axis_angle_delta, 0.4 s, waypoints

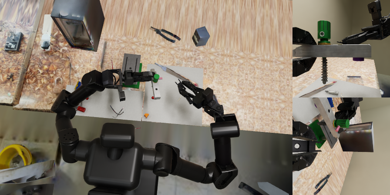R 407 -287 279, 60 72 -35, 76 -65 -2, 28. L 446 -126 263, 25 -96 -14, -10 12 -99, 26. Camera -20 -146 1445, 28 3 -96, 13 -99 0

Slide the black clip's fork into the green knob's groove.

right position: -1.0 4.9 3.8; rotation: -0.66 0.41 -0.63 6.8; gripper: 0.0
left position: 1.2 0.4 0.8; rotation: -0.12 -0.37 0.92 10.7; gripper: 0.0
